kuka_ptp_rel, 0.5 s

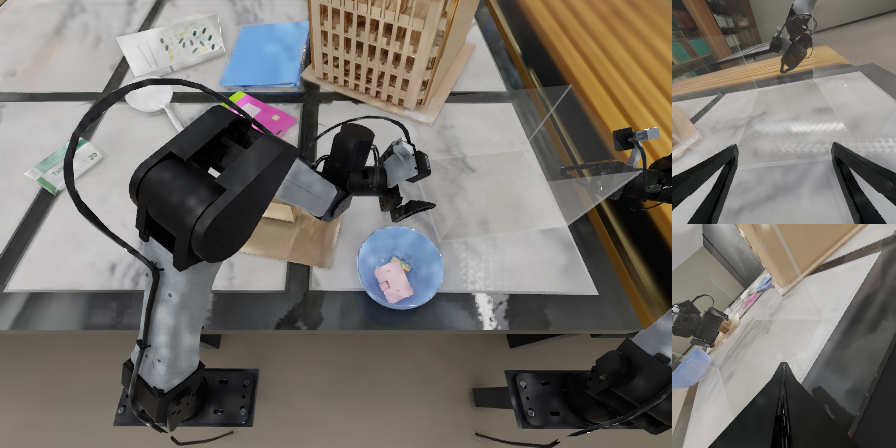R joints -36 141 99 -67 -72 -74, 423 -421 50, 48 83 -28, 61 -55 -57, 0. L joints -36 128 67 41 41 26, 374 -96 73, 19 -95 -26, -97 -13 -21, 98. Camera 2 77 556, 50 0 -87, 0 -100 0

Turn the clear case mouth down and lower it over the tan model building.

R: PTP_REL {A1 1.26, A2 -1.33, A3 -2.60, A4 2.73, A5 -0.30, A6 2.14}
L: PTP_REL {A1 -1.03, A2 0.34, A3 1.18, A4 -0.36, A5 -0.79, A6 -0.12}
L: GRIP(98.2)
